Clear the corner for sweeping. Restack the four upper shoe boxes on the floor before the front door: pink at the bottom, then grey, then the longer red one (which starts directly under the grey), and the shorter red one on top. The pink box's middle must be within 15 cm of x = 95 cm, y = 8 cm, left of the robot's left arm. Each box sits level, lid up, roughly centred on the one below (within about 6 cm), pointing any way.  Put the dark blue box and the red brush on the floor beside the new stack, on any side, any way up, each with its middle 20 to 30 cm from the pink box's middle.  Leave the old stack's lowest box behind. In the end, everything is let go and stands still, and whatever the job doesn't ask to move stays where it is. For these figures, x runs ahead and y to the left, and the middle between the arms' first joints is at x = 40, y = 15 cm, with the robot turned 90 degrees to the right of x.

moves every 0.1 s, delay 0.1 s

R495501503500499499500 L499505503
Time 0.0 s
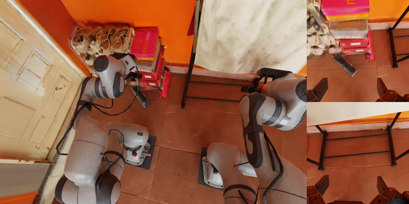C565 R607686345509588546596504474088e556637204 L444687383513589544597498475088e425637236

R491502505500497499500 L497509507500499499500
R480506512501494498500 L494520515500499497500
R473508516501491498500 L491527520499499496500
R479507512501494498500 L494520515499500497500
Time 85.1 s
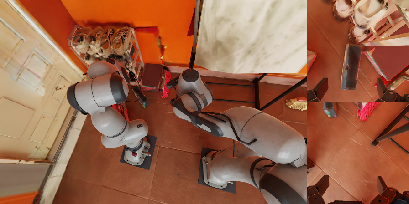C565 R516718350495599512589499546088e580613245 L420756414507597522573480566088e432614318

R530485489499509500500 L513534504499503506500
R529487489499509500500 L509531503499503506500
R527488491499509500500 L507529503500503505500
R527486491499508499500 L508531502500503505500
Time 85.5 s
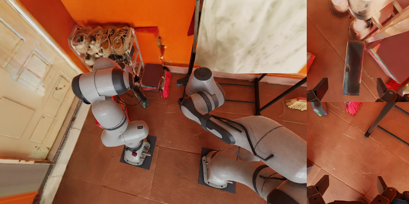C565 R529712346496599511594500534088e584616235 L425770414501598519577488562088e431619331

R528487490499508499500 L508531501499503505500
R525487492499508500500 L507527501499502504500
R524488492499507500500 L505526501500502504500
R520490493499506499500 L502523499500502504500
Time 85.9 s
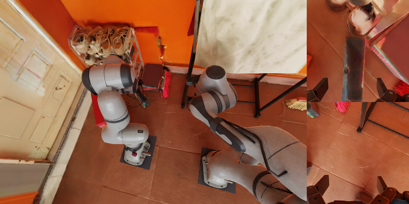C565 R539707342497599510597500523088e586621226 L428783413495599517580494559088e435626342

R519490494499505499500 L504521499500502503500
R513492496499504500500 L505513502
R510494497500503500500 L501509502500501501500
R510495498500503500500 L501509500
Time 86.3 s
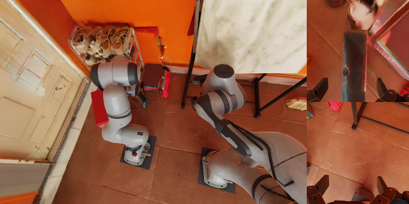C565 R546704340498600509599501516088e586623221 L428791412493599515582497557088e439631349

R510494497 L503510501500501502500
R508495498499502499500 L503508502
R507496499 L502506502
R505496499500502500500 L501504502501501500500
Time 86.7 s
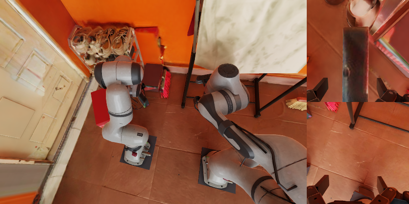C565 R549702339499600508599500514088e586625219 L429795411491599514583500556088e442633351

R506496499 L501505502500501501500
R506496498500502500500 L502505502
R505497498 L503505501
R503498500 L502502502
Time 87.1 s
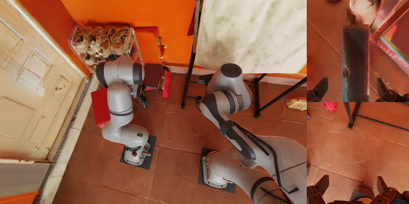C565 R551701338498600508599501511088e586626217 L429797411490599514583501556088e443635353

R502498500 L501499503
R501498500 L501498503
R501498500 L501498502
R501498501 L502498502
R501498501 L502499501
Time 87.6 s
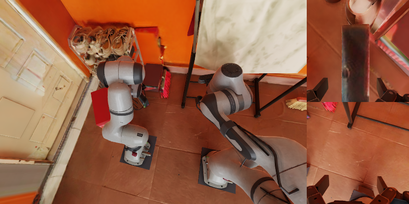C565 R551701338499600508599500511088e586626217 L429798411490598514583501556088e443636354

L501499501
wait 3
L500504500
L500508501
L499518503
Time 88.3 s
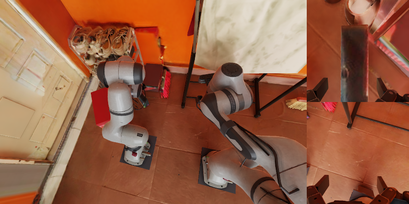C565 R551701338499600508599500511088e586625217 L429798411490598514583500556088e443637354

L499525505
L499528506
L500527506
L500519505
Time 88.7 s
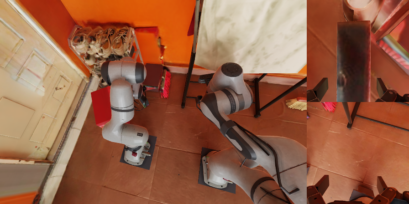C565 R551701338499600508599500511088e586625217 L429807412490598514583501556088e443643360

L500513504
L500505502500500500460
L501502501500500500460
L501502500500500500460
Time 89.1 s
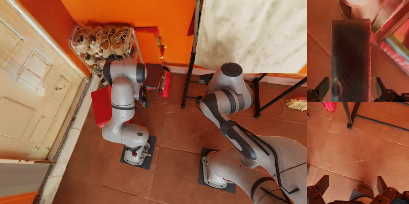C565 R551701338499600508599500511088e586625217 L428811413490598515583500556079e443648363

L501502500500500500460
L501502500500500500460
L500503500500500500460
L501503500500500500460
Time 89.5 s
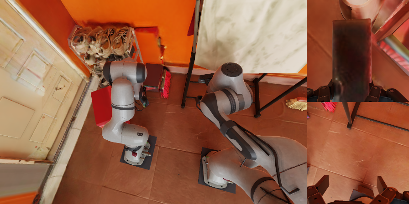C565 R551701338499600508599500511088e586625217 L428811413490598515583500556056e444647363

L501503500500500500460
L501503500500500500460
L501503500
L501503500
L501503500
L501503500
L501499500
L502496499
L504487495
L507479492
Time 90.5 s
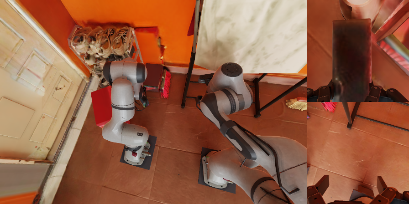C565 R551701338499600508599500511088e586625217 L429810413490598515583500556056e444647362

L506479492
L504486494
L500495498
L499498500
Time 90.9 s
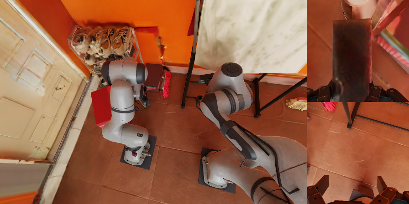C565 R551701338499600508599500511088e586625217 L431804410490598514583500556056e445641358

hold
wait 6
L500500498500498500490
L499500496500496500490
L499499491500491500490
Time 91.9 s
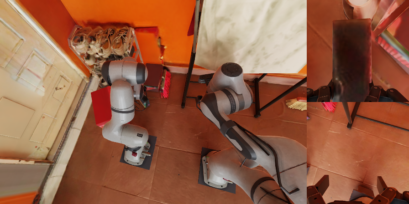C565 R551701338499600508599500511088e586625217 L431804410489598514582500557056e446640357

L498498488500487500490
L498498487500484500490
L497499488500483500490
L497500492500482500490
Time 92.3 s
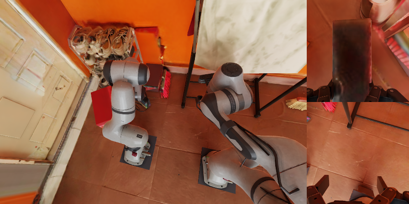C565 R551701338499600508599500511088e586625217 L430803405487598512569500573056e449640356

L497501494500482500490
L498501497500482500490
L497501498500482500490
L496502499500481501490
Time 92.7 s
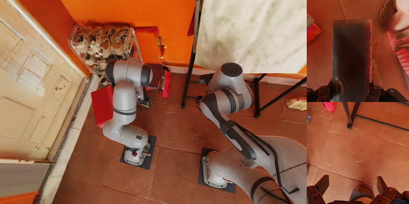C565 R551701338499600508599500511088e586625217 L428803403485598508546500589056e452640355

L496504499500481501490
L497505501499482501490e509506502
L497506502500482500490
L495505503500482500490
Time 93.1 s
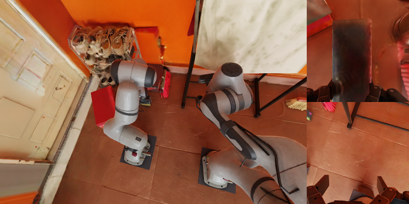C565 R551701338499600508599500511088e586625217 L428804403482598503520500598056e457641355

L496507502500482500490
L499508502499482500490
L499507503500482501490
L497507502500484501490
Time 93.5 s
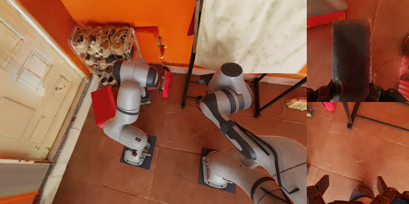C565 R551701338499600508599500511088e586625217 L426806403483598498493500600056e458643356

L497508501500487501490
L498507501500493500490
L498507501500497500490
L498507500500498500490
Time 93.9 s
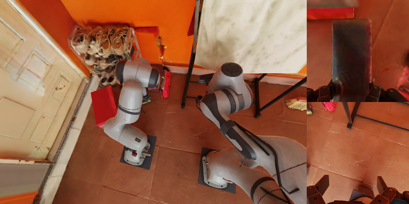C565 R551701338499600508599500511088e586625217 L426808404483598496478500597056e460646358

L498509501500498500490
L499509502
L500508501
L499505500
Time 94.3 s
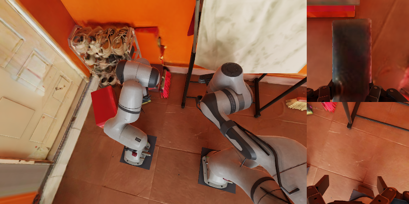C565 R551701338499600508599500511088e586625217 L426811404483598495476500597056e460647359

L499504500
L499504500500499500533
L499504500500499500533
L499504500500500500533
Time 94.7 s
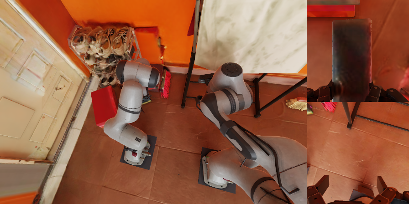C565 R551701338499600508599500511088e586625217 L426811404483598495475500597060e460648359

L499504499500500500524
L499503500500500501515
L500501500500500500506
hold
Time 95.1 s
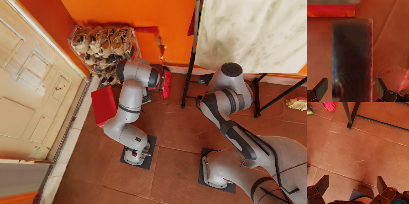C565 R551701338499600508599500511088e586625217 L426812404483598495475500597088e460648360

hold
hold
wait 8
L501496500
L502492500
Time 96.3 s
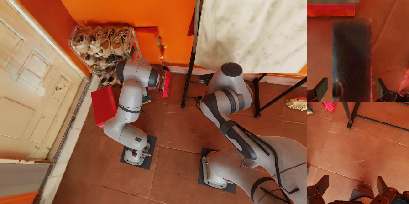C565 R551701338499600508599500511088e586625217 L426812404483598495475500597088e460648359

L505483502500503500500
L507477502500506499500
L512472504500510498500
L514472504499514497500
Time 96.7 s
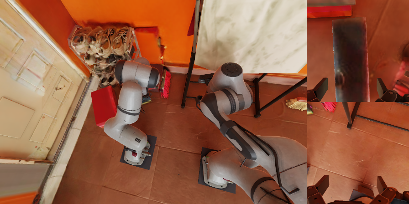C565 R551701338499600508599500511088e586625217 L429805405484599497482500598088e460643355

L517476508499516497500
L519481510499517497500
L518486512499518497494
L520488513499518496494
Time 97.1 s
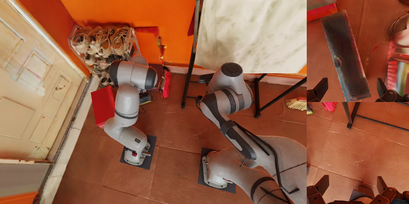C565 R551701338499600508599500511088e586625217 L436795409488599500507501600087e458635349

L521489515499518496492
L520490515498518496500
L521491514498518496493
L522491515498518496495
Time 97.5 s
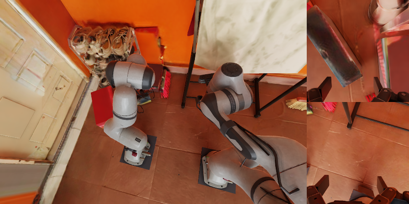C565 R551701338499600508599500511088e586625217 L445791415494600501534501594078e455633347

L521492515498518496492
L521492515498518496500
L521494516497518496493
L520496516496518497500
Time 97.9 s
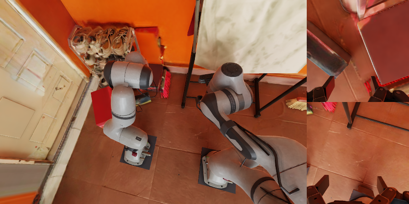C565 R551701338499600508599500511088e586625217 L453787421500600499558501581069e453633348

L521498517496518497491
L520500518496518498495
L520500517496518498492
L520498517496518498500
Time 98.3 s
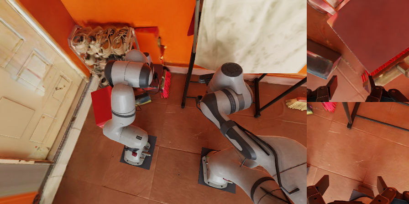C565 R551701338499600508599500511088e586625217 L462785428503600494578502562059e452635351

L521498517496518497493
L520499517496518497495
L520501518496518498494
L521502518496518499500
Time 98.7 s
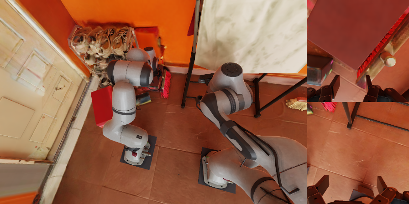C565 R551701338499600508599500511088e586625217 L470784435504599489592501538050e453640355

L521504518495518499500
L521505519495518499500
L511504512497510500500
L511504510498509500500
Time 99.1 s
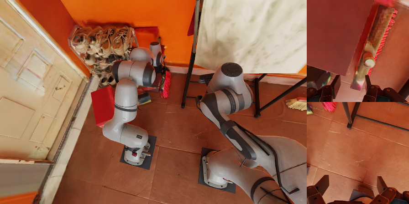C565 R551701338499600508599500511088e586625217 L478785442502598483599501514049e455648361

L511503508497511500500
L515504512496511500500
L508504508498506500500
L506503505499505500500
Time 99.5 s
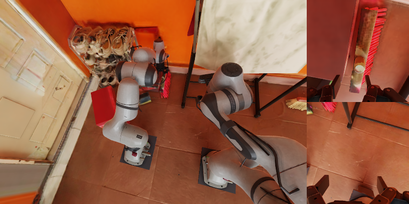C565 R551701338499600508599500511088e586625217 L482786446499598479600501500049e456654364

L506502503498506500500
L508502505498506500500
L507503506498505500500
L506503504499505500500
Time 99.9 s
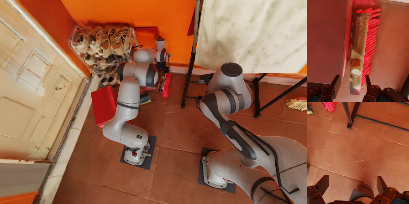C565 R551701338499600508599500511088e586625217 L484786448498598478600500492049e457657366

L507502503499505500500
L507503504499505500500
L504503502498503501500
L502502501
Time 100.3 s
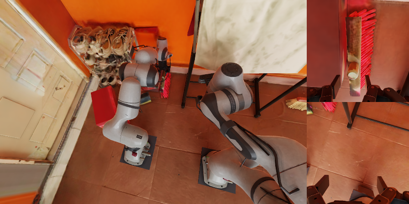C565 R551701338499600508599500511088e586625217 L486786449497597477599500486049e458660367

L502501499
L502501499
L502501498
L501502499
hold
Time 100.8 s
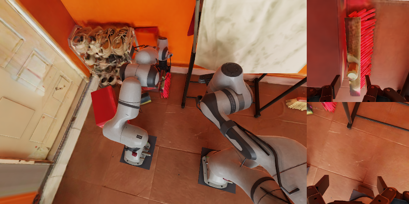C565 R551701338499600508599500511088e586625217 L486786450496597476599500485049e458661367

hold
hold
hold
hold
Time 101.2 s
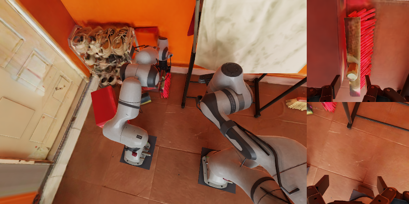C565 R551701338499600508599500511088e586625217 L486787450496597476599501485049e459662367

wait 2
L500503499
L500506498
L499515497
L499521497
L499524496
L499523496
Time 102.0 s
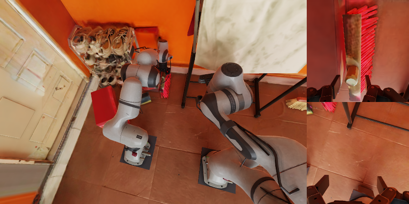C565 R551701338499600508599500511088e586625217 L486793448495597476599501485049e459665368

L500519496
L500518496
L500516496
L500515497
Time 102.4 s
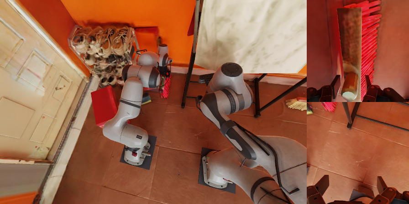C565 R551701338499600508599500511088e586625217 L485801446495597476599501485049e459668369

L500511498
L500507499
L500502500501500499460
L500500500501500499460
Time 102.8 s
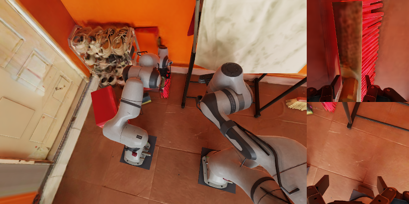C565 R551701338499600508599500511088e586625217 L485805445496597476599501485047e460670370

L500500499500500499460
L500499499500500500465
L501499499500500500465
L501499499500500500465
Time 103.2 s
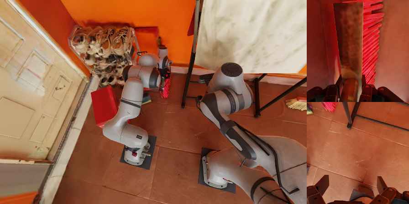C565 R551701338499600508599500511088e586625217 L485806445496597476599501486035e460670370

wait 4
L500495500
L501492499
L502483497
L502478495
